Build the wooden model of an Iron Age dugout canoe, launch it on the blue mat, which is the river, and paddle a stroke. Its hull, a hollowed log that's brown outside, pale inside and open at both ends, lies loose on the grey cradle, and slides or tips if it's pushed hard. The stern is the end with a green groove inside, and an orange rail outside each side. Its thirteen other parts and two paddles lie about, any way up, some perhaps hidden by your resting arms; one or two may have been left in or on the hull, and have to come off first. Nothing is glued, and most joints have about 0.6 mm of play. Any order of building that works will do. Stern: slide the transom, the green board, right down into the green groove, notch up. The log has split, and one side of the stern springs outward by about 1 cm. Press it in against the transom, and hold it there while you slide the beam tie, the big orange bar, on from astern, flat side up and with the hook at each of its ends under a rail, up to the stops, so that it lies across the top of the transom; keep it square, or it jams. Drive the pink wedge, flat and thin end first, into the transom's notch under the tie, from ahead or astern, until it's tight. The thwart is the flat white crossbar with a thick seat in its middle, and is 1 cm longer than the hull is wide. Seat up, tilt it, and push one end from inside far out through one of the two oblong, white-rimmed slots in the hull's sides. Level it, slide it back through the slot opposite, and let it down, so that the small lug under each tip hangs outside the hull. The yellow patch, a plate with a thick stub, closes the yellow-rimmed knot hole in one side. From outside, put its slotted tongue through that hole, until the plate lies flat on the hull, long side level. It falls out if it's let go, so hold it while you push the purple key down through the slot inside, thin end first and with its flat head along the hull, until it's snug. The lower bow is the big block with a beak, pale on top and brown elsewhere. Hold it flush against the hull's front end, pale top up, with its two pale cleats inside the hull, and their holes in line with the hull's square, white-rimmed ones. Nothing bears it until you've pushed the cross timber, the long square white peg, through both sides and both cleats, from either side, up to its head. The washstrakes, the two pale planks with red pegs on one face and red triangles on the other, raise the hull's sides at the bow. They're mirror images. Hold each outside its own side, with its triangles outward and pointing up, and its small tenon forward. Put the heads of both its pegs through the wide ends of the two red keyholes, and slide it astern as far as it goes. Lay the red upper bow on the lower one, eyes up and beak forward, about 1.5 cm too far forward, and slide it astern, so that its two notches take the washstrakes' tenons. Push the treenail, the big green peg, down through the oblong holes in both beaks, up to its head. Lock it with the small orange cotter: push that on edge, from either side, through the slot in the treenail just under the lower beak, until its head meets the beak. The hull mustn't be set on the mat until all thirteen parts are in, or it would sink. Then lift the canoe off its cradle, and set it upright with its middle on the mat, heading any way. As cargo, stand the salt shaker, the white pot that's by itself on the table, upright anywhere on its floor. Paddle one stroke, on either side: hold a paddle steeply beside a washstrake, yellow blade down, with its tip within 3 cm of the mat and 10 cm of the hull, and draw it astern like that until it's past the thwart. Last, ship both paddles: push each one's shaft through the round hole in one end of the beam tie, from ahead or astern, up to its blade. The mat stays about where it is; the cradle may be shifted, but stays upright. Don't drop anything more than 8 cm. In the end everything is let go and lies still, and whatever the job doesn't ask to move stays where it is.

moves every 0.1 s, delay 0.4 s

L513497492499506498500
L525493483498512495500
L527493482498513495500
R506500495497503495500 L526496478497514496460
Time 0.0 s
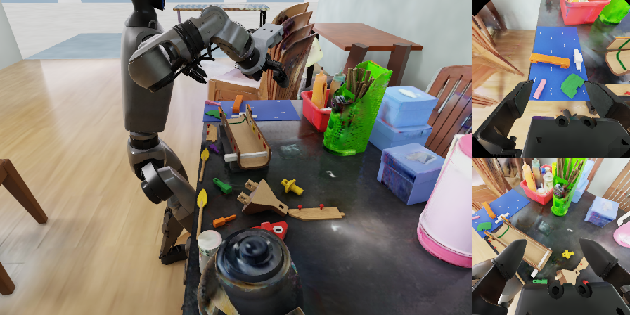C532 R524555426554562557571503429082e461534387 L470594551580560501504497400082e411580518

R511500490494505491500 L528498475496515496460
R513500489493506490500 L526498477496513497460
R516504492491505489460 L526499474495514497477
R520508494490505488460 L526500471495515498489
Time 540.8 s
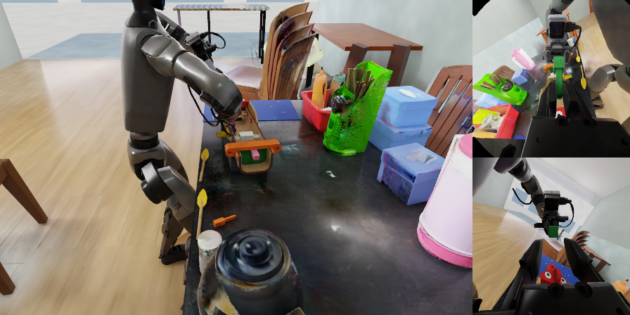C532 R479566485471478593586451515034e493553406 L478568496531524408414548484009e428537544

R498498508
R497498508
R498498506
R498498504
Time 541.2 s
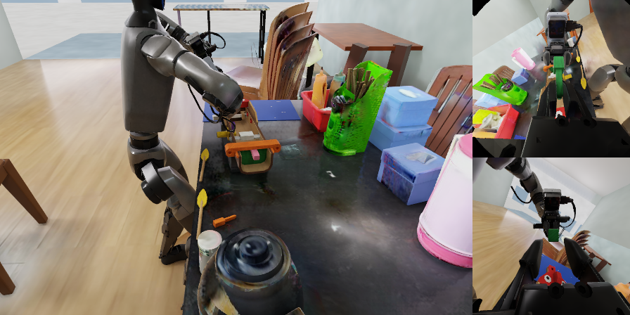C532 R479565488471480594586451516034e494553407 L478568496531524408414548484009e428537544

R499498504
R499498503
R499498502
R500498501
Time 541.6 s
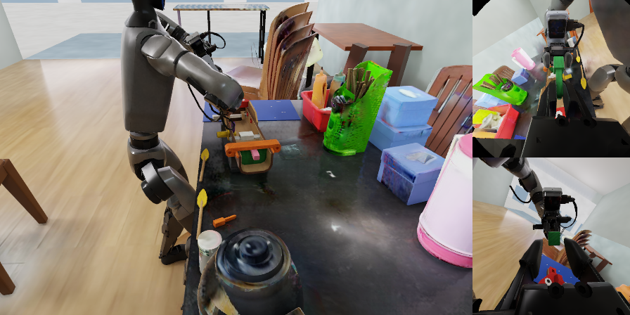C532 R478565490471481594586452516034e495554408 L478568496531524408414548484009e428537544

R500498500
R500498500500499499467
R499498500500499499467
R500498500501500499480
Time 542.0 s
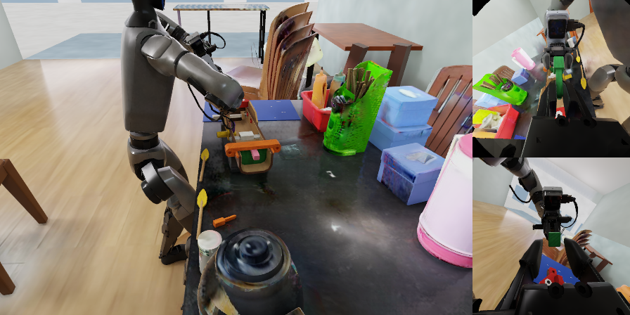C532 R478565491471481594586452516034e495554409 L478568496531524408414548484009e428537544

R500498500501500499485
R499498500501500499485
R499498500500500499485
hold
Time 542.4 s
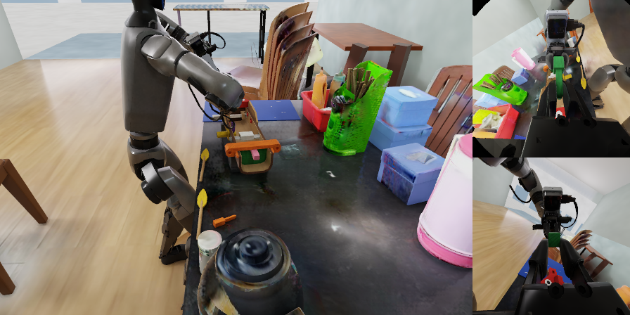C532 R478565491471481594586452517017e495554409 L478568496531524408414548484009e428537544

hold
hold
hold
L501500500500500500514
L501500500500500500510
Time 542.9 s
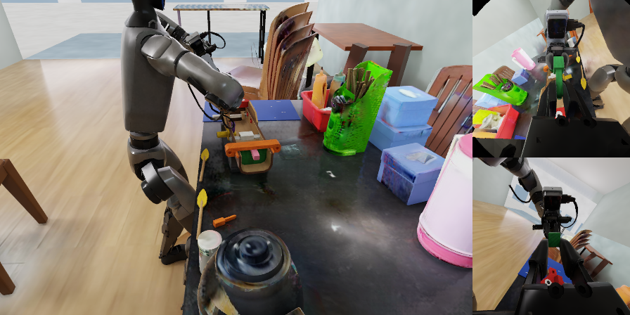C532 R478565491471481594586452517017e495554408 L478567496530524408414548484009e428537544

L500500500500500500507
hold
hold
hold
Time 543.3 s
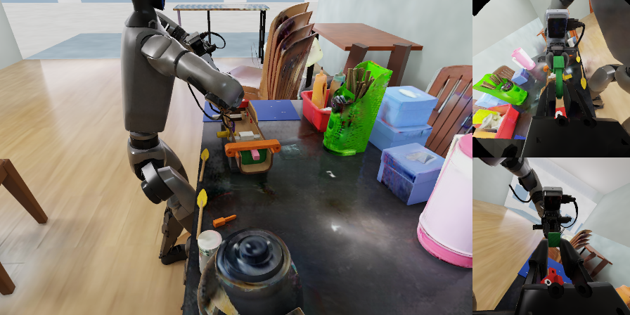C532 R478564491471482594586451517017e495554408 L478568496531524408414548484014e428537544

L497497509
L494495518
L492492525
L492492527
R508507511496502499490 L494502528503497502500
R516514523491504498490 L497513529508495504500
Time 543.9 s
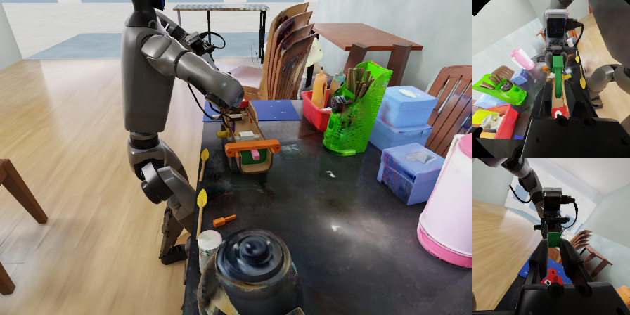C532 R478564491471481594586451517017e495553409 L477567497530525408413548485018e428537544

R522519531488507498490 L498520529511494506500
R524522532485507497490 L503524530512493506500
R522523531483507496490 L506528532513491507500
R519520526485506496490 L507525528512492507500
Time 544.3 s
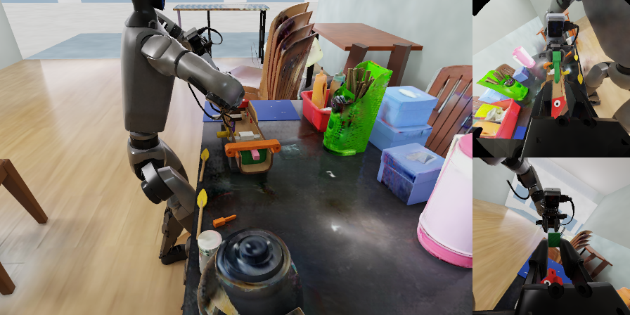C532 R478565493471483594585450517017e496554410 L475567506531527409413547484018e425536544

R517521523484506496490 L507526528514492506500
R517521524483505496490 L507528529515492505500
R514517520485504496490 L505524525513493504500
R513515517485504497490 L504525527513493504500
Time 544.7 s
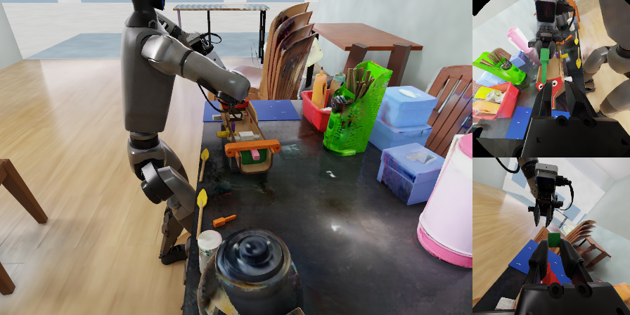C532 R484570503475497597583448520017e499554416 L476573515535539415411543483018e425536544

R512512514486504497490 L503525527512493504500
R511510514487504498490 L504526527511494504500
R509508510491504499490 L502518521508495503500
R510507511487505500490 L501510513505497502500
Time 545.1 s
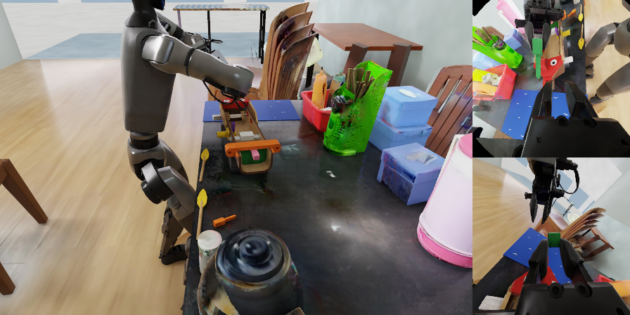C532 R489577512480518597581448526017e502552424 L478583524539555426410540482018e427538544

R511506512484505500490 L500503506503498501500
R509504510487505500490 L500502503
R509502507486507502490 L500501502
R509500506484508504490 L501500503
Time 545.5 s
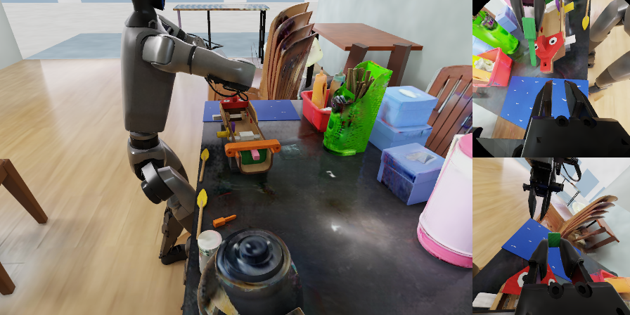C532 R491580515484530594581450530017e504550429 L479590531541564435410538481018e429540544

R508497506481509506490 L500500502
R508498503481510508490 L501499502
R507497502482511509490e498488520 L500499502
R506498501482511510490 L500500503
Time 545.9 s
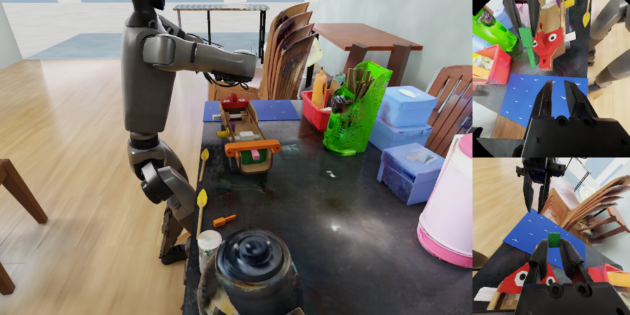C532 R493582518488548587583456535017e505546436 L479591532541565436409537480018e429540544

R507498501482512509490 L500499502
R507498502482512509490 L500499502
R505500501483512509490 L500500502
R505501500483512510490 L501500503
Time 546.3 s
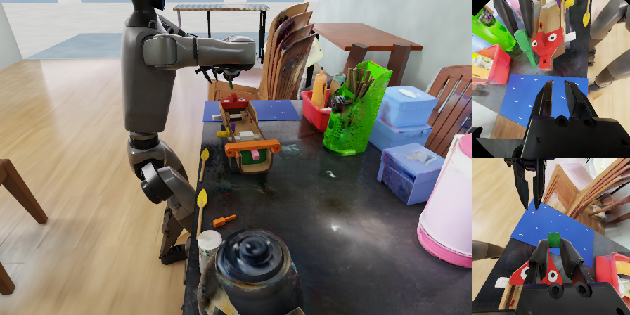C532 R494583519491566575589472535017e504540443 L479591532541565436409537480018e429540544

R503502498483512509490 L501500503
R502502498482512509490 L501500502
R503501497488509506490
R505499498494506503490
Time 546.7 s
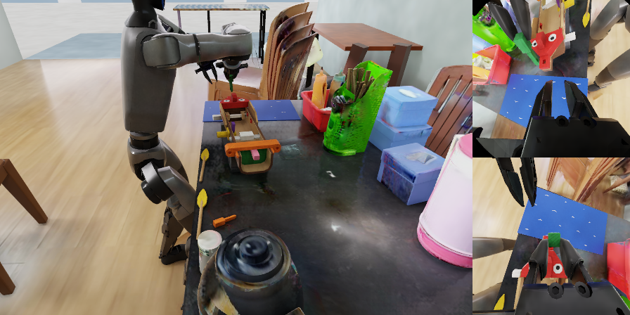C532 R495583519492580560595488529017e502536452 L479591532541565436409537480018e429540544

R505498498499503501490
R504497500
R502497501
R502497501
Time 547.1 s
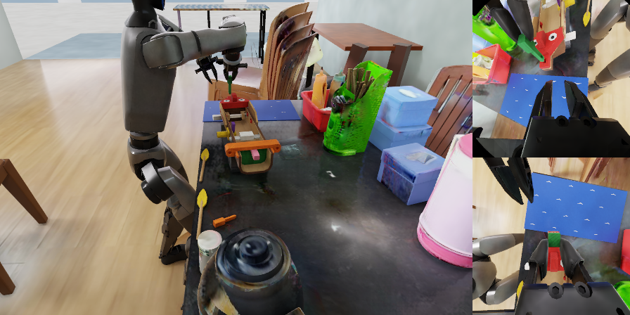C532 R494585519490588546598500520017e498533459 L479591532541566437409537480018e429540544

R503497501
R502497501
R503497501
R503497501
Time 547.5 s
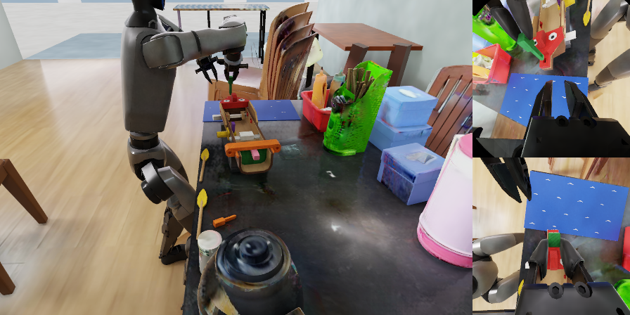C532 R495585518490589545598501519017e498533459 L479591532541566437409537480018e429540544

R503497501
R503497501
R503497501
R503497501
R503497501
R503497501
R503497501
R503497501
R503497501
R502498501
R502498501
R501498501
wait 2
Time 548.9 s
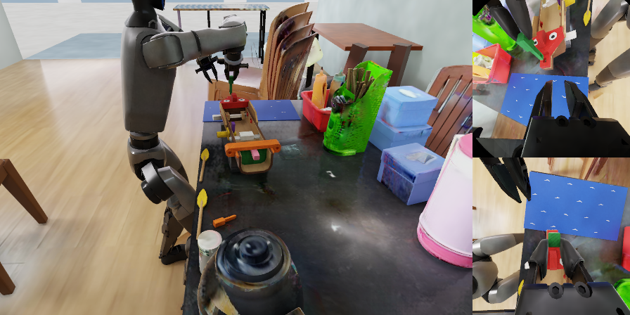C532 R495584519490589545598501519017e498533459 L479591532541566437410538480018e429540544

hold
R501502500499501499490
R501505499497501498490
R501508499496501498490
R502507498497500498490
R502504499
R502502500
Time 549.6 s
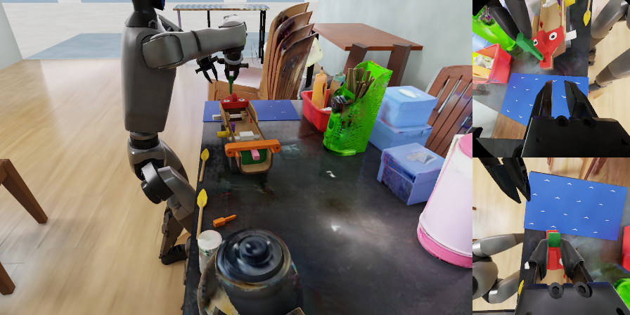C532 R495584519490589545598501518017e498533459 L479591532541566437410538480018e429540544

R502501500
R502501500
hold
hold
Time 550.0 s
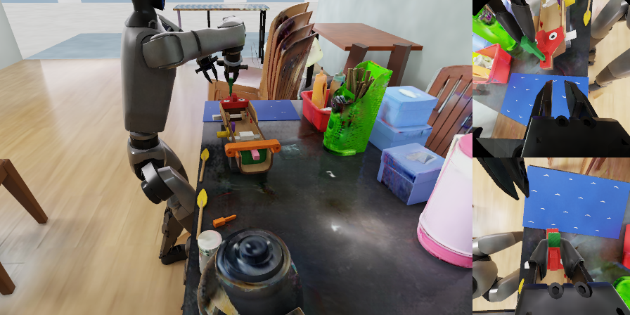C532 R495586518492590543598501518017e497534461 L479591532541566437410538480018e429540544

hold
hold
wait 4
R500501500
R501502501498500500490
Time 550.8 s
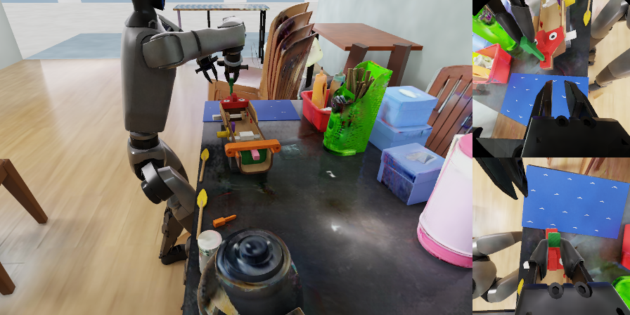C532 R496586518492590543598500518017e497534461 L479591532541566437410538480018e429540544

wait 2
R502499500
hold
R500500500
R500502499
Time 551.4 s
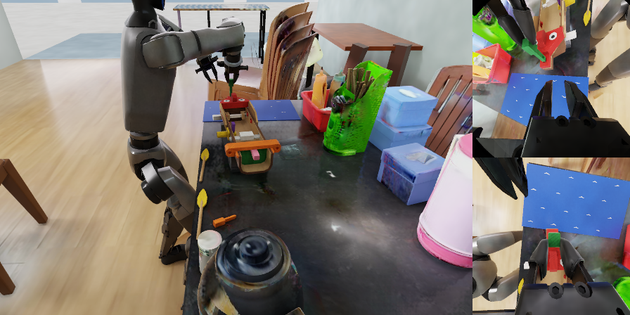C532 R496587519492591541598501518017e497534462 L479591532541566437410538480018e429540544

R500503500
R499504500
R500505500
R500505499
R500505499
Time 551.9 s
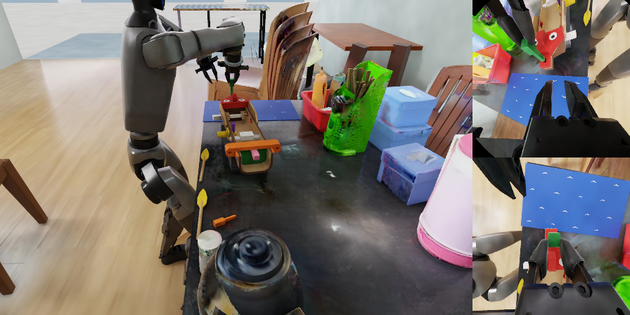C532 R496587519492591541598500518017e496534462 L479591532541566437410538480018e429540544

R499505499
R500505499
R500506499
R500507499
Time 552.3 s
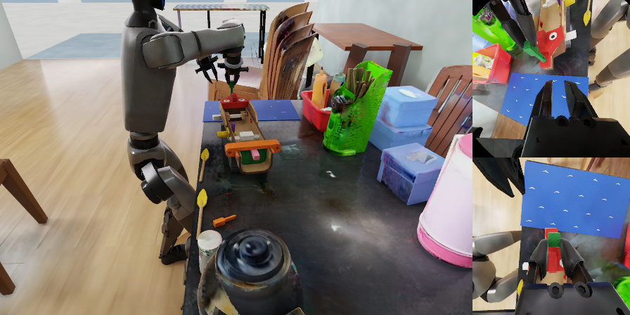C532 R496589519492591541598500518017e497535462 L479591532541566437410538480018e429540544

R500509499
R499509499
R500506499
R500503499
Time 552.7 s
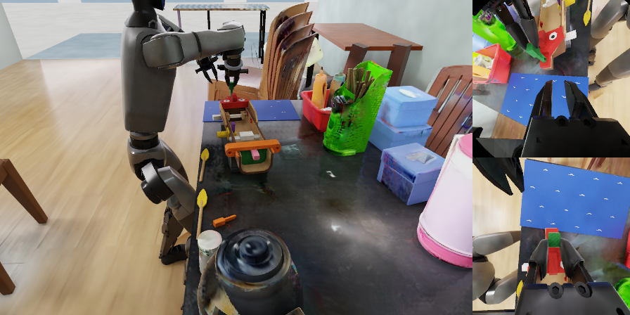C532 R496590518492591541598500518017e497536461 L479591532541566437410538480018e429540544

R501502499
R501502499
R501501499
hold
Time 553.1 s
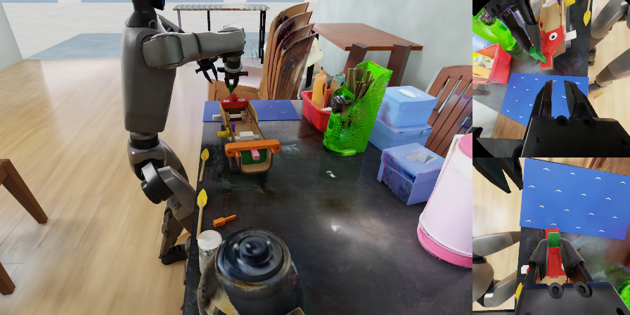C532 R495592519492590542598501518017e497537461 L479591532541566437410538480018e429540544

hold
hold
hold
hold
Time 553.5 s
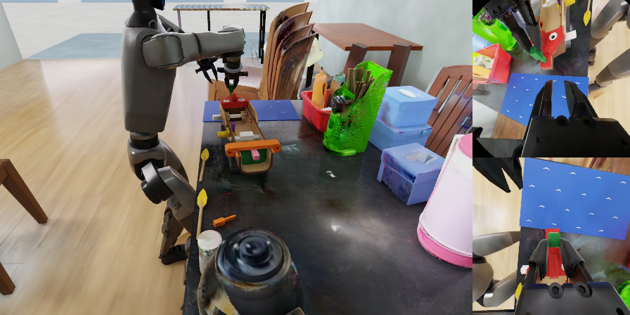C532 R495593519492591542598500518017e497537462 L479591532541566437410538480018e429540544

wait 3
R501503499
R501505498
R501507499
R501508499
R501509499
R501510499
R501509499
R501509499
R501509499
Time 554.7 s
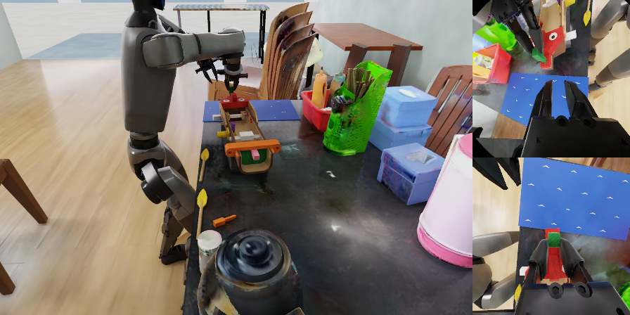C532 R495594519492591542598500518017e497538462 L479591532541566437410538480018e429540544

R501509499
R501506499
R500503499
R500502499
